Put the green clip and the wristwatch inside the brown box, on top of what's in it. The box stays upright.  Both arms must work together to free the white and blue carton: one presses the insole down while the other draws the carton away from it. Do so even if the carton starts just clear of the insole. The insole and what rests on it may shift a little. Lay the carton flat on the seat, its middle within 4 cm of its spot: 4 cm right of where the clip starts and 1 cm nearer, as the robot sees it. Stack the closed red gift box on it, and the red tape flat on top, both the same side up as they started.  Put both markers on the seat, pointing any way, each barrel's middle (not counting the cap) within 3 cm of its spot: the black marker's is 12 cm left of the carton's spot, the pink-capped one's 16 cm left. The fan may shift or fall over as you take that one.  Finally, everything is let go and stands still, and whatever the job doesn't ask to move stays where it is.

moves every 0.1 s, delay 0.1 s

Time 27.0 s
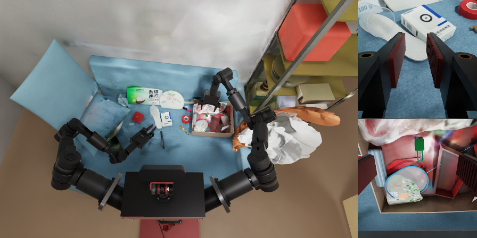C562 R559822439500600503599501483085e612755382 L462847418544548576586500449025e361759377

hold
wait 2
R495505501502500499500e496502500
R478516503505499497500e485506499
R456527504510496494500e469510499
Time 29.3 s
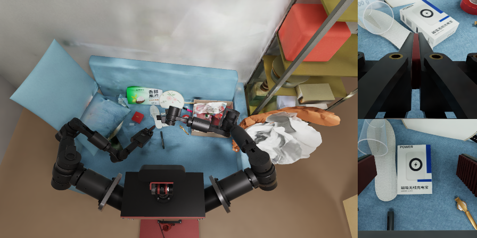C562 R486835437491581558599499516085e574763375 L464851420544550575586501449000e363759378

R500506501 L505507506499500500500
R500507501 L505509508
R500509501 L506509509499500501500e504504499
R499509501 L506510509498500501500
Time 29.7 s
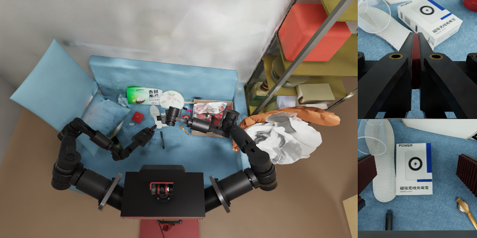C562 R486838437491581558599500516085e574764375 L466854423544551574586501449000e365760378

R499509501 L505510509
R500508501 L504508508
R500510501 L504508506
R500513502 L503510504
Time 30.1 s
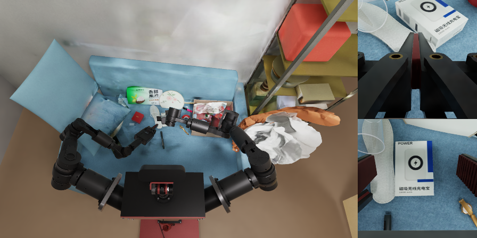C562 R486841438491581558599500516085e574765374 L468858426543552573586500449000e367761378

R500515502 L503511504
R499515502500499500500 L503511504499500501500
R499509501 L502507502
R500509501 L501506500
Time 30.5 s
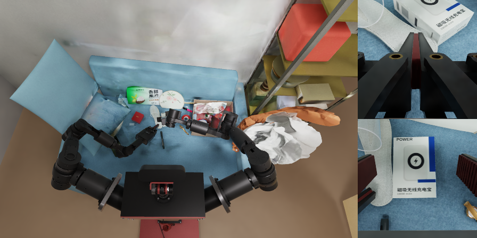C562 R486847439491581558599500516085e573766373 L469862428543553573586500449000e369763378

R500511502 L500506501
R500512502 L500506500
R500511502 L500505500
R499510501 L501505500
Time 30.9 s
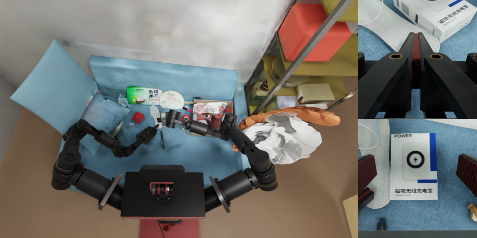C562 R486851440491581558599500517085e573767372 L469864428543553573586500449000e370764378

R499508501 L501504500
R500507501 L500503500
R500507501 L500503500
R500507501 L500504500
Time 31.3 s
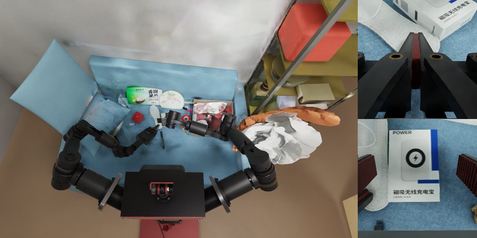C562 R486854441491581558599500516085e572768371 L469865428543553573586500449000e371764377

R500506500 L500503500
R500506500 L500502500
R499505501 L500502500
R500505501 L500503499
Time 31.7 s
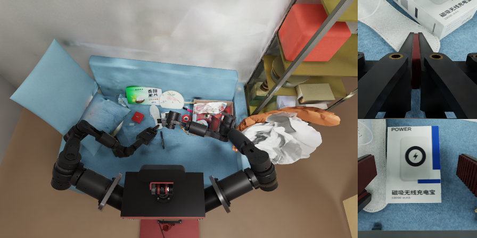C562 R486856441491581558599500517085e571769370 L469866428543553573586500449000e371765377

R500504500 L500503500
R500504500 L500502500
R499503500
R500502500 L500502499
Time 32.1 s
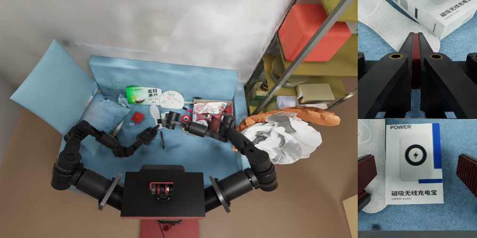C562 R486857441491581558599500517085e571769370 L469866429543553573586500449000e371765377

R500503500 L500502499
R500503500 L500502499
R500503500
R499502500
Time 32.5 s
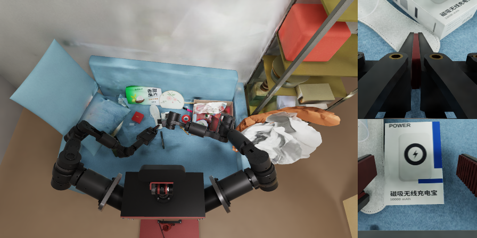C562 R486858441491581558599500517085e571769369 L469867429543553573586500449000e371765377

R499502501 L499502499
R500503500 L500502499
R500503500 L500502500
R500503500 L500502500
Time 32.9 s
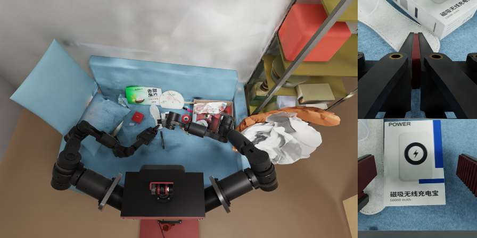C562 R485859442491581558599499517085e570769369 L470867429543552573586500449000e371765377

R500503500 L500503499
R500503500501499500500 L499503499
R500502500 L499503499
L499503499
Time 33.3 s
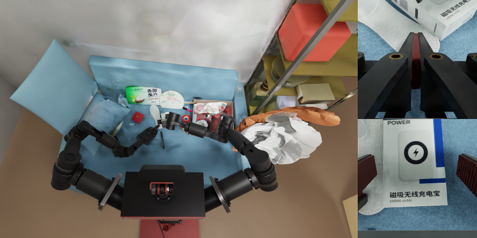C562 R486861442490581558598499517085e570770369 L470867429543552573586500449000e372765377

L499502499
L499502498
L499503498
L499503499
L499502499
L499502499
L499503499
L499503499
L499502499
L499502498
L499503498
L499503499
R496503505499499499500 L499502499
R493505509499497499500 L499502499
R495503507 L499503499
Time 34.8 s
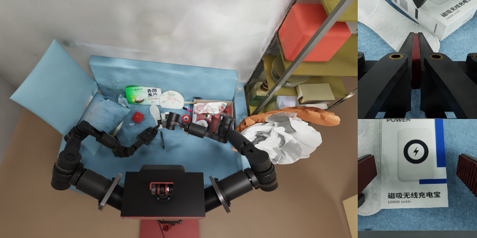C562 R485862443490581558598498520085e569770369 L470867429543552573586500449000e372766377

R497504505 L499503499
R498507506 L499502499
R498508506 L499502499
R498508505 L499503498
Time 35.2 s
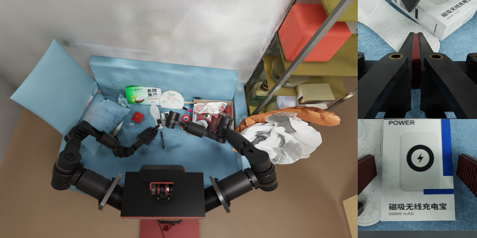C562 R484864446489581557598498520085e567769368 L470867429543552573586500449000e372766377

R499506504 L499503498
R499504503 L499502499
R499502502500499499481 L499502499
R500501501500499499481 L499503499
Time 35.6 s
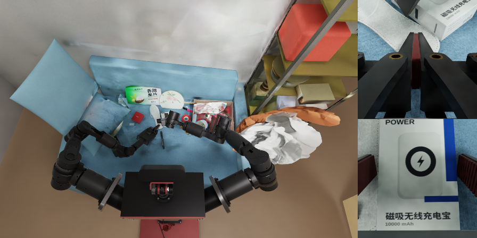C562 R483866447490581557598498520083e565769367 L470867429543552573586500449000e372766377

R500500500500500500486 L499503499
R500500500500501501495 L499503498
R500500500500500500495 L499503498
R499500500500500500495 L499502499
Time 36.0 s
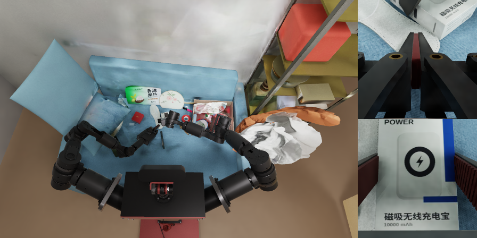C562 R483866447490581558598497521072e565769368 L470867429543552573586500449000e372766377

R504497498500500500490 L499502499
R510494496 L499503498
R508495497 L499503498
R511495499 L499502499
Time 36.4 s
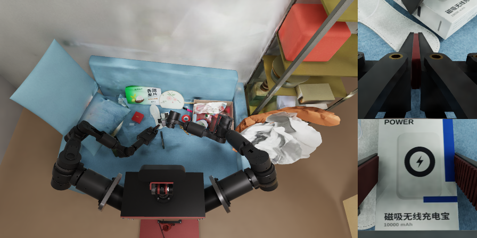C562 R485865446489581557598498521072e569769369 L470867429543552573586500449000e372766377

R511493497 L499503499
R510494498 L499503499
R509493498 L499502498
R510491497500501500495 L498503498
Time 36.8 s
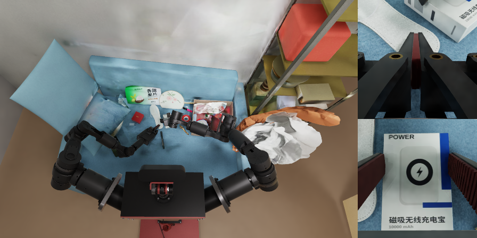C562 R489862445489581557598498521072e574769370 L470867429543552573586500449000e372766377

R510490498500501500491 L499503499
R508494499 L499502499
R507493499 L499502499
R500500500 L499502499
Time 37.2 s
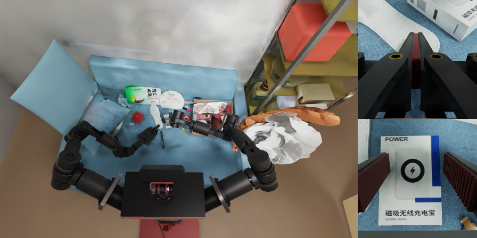C562 R492858444490581557598498521061e577769372 L470867429543552573586500449000e372766377

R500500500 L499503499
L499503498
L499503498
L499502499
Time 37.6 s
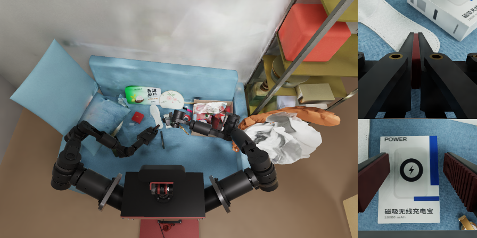C562 R492858444490581557598498521061e578769372 L470867429543552573586500449000e372766377

L499502499
R499501499499500500525 L499503499
R498501497499500500525 L499503498
R498501497499500500519 L499502498
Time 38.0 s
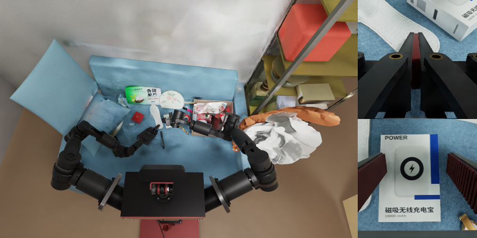C562 R492859443490582557598498521082e578769372 L470867429544552573586500449000e372766377

R498501497499499499500 L499502499
R499501497498500499500 L499502499
R499501498 L499503499
R498500498 L499503499
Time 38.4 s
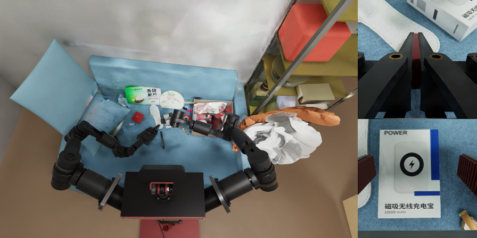C562 R492859442490583555598498520086e577769372 L470867429544552573586500449000e372766377

R498500498 L499502498
R498501498499499500500 L498503498
R499501498 L499503499
R499501498 L499502499
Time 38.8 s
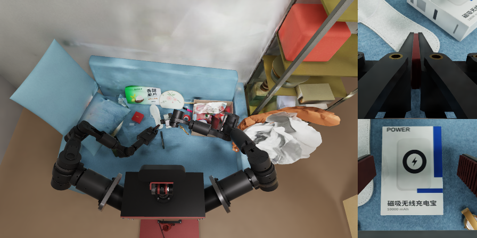C562 R491860441490583554598498521086e576769372 L470867429544552573586500449000e372766377

R499501498499500500500 L499502498
R499501498 L499503499
R499501498499500500500 L499503499
R498501498 L498503499
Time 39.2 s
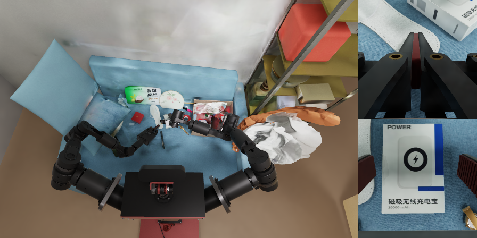C562 R491860441490584553598498521086e576769372 L470867429544552573586500449000e372766377

R499501498499500499500 L499502499
L499502498
L499503498
L499503499
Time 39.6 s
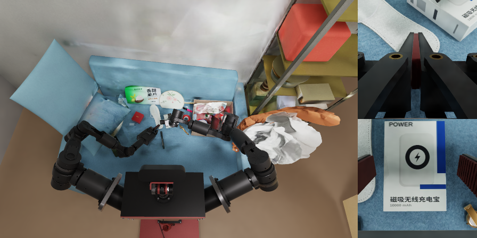C562 R490860440491584553598497521086e575769371 L470867429544552573586500449000e372766377

L499502499
L499502499
L499503499
L499503498
L499503498
L499503499
L499502499
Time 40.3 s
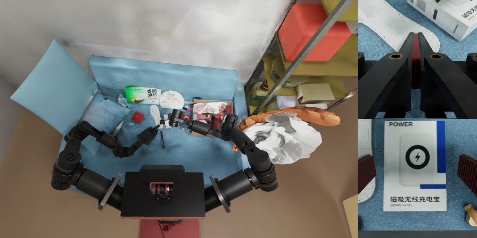C562 R490860440491585553598497521086e575769371 L470867429544552573586500449000e372766377

L499502499
L499503498
L499503498
R499505498 L499503499
R499510495499500501500 L499502499
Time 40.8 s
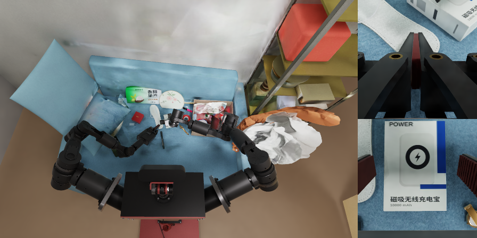C562 R490861440491585553598497521086e575769371 L470867429544552573586500449000e372766377

R500509496 L499502499
R501509500 L499503499
R500509503 L498503498
R499509503 L499502499
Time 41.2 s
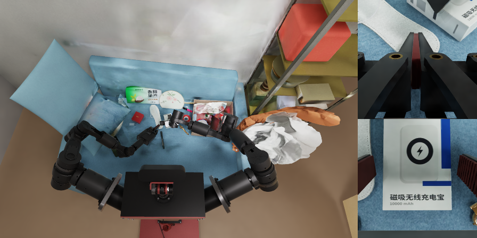C562 R490864440490585552598498521086e575770370 L470867429544552573586500449000e372766377

R499508504 L499503499
R499507504 L499503499
R500506503 L499502499
R500503501500500500480 L499502498
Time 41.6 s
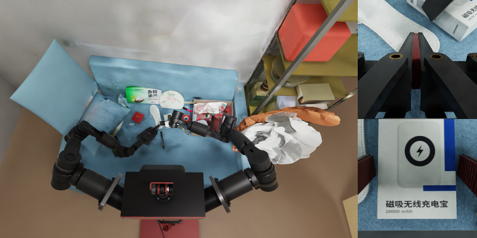C562 R490867441490585552598498521086e573770370 L470867429544552573586500449000e372766377

R500501501500500500480 L499502499
R500500500500500500486 L498503499
R501500500500500500495 L498503499
R500500500500500500495 L499502499
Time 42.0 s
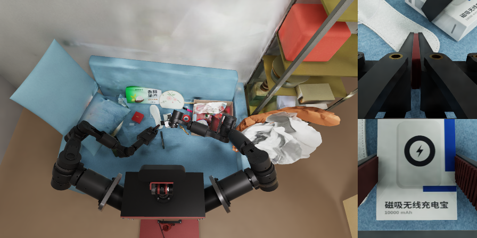C562 R489867441490585552598499522072e573770370 L470867429544552573586500449000e372766377

R500501500500500500495 L499502498
R505497499500500500490 L499503499
R510493498 L499503499
R509494498 L499502498
R508493499 L499502499
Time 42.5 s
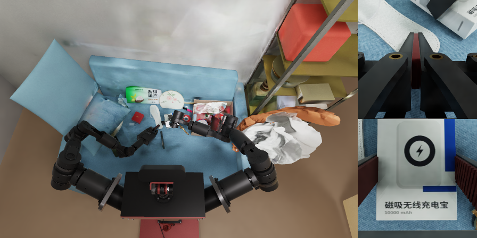C562 R492866440490585552598498521072e576770370 L470867429544552573586500449000e372766377

R510492498 L499503499
R508493498 L499503499
R509493498 L499502498
R509490497 L499502499
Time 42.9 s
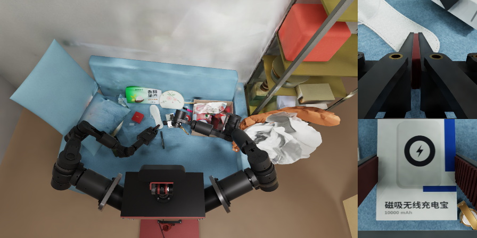C562 R495863439490585552598499522071e581770372 L470867429544552573586500449000e372766377

R510489498 L498503499
R506493499 L498503499
R507493498 L499502498
R509491497 L500502498
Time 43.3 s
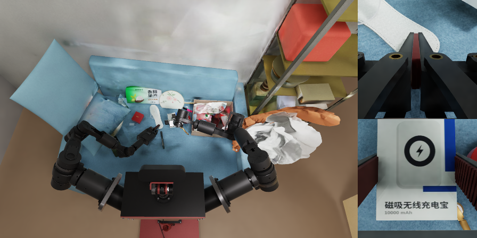C562 R498859438490585552598499521071e585769373 L470867429544552573586500449000e372766377

R510490497 L499503499
R506493499 L498503499
R502497500 L499502499
L499502499
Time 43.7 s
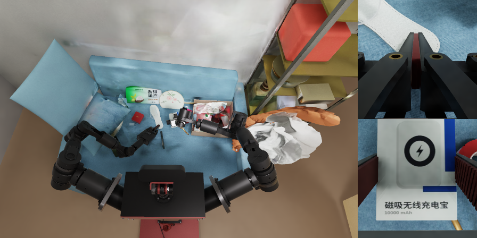C562 R501857437490585552598498521071e588769374 L470867429544552573586500449000e372766377

L499503499
L499503499
L499502498
L499502499
L499503499
L499503499
L498502499
L499502499
L499503498
L499503498
L499502499
R502503489e501503498 L499502499
R506510460499501499490e505508494 L499503499
R513516429498502498490e508514489 L499503499
R517515414498502498490e510517486 L498502499
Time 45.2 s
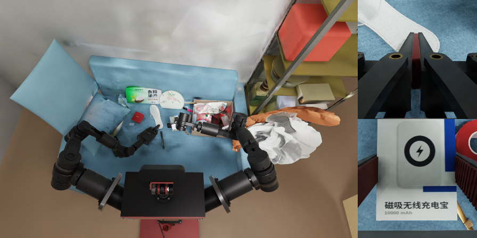C562 R504860423493586551598498518071e590771372 L470867429544552573586500449000e372766377

R518510418498502500490e510516487 L499502499
R513505444e507511491 L499503498
R505502476e503505496 L499503498
R501500495 L499502499
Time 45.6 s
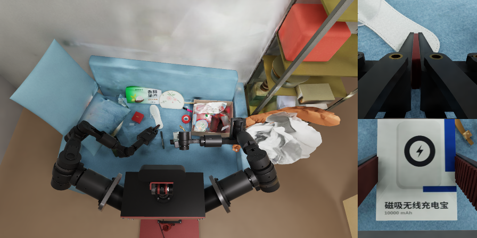C562 R509863399494587550599498516071e593776368 L470867429544552573586500449000e372766377

L499503499
L499503498
L499502498
L499502499
L499503499
L499503499
L499502498
L499502498
L499503499
L498503500
L499502499
L499502498
R500506499 L499500499
R500512499 L498497500
R499512499 L499496500
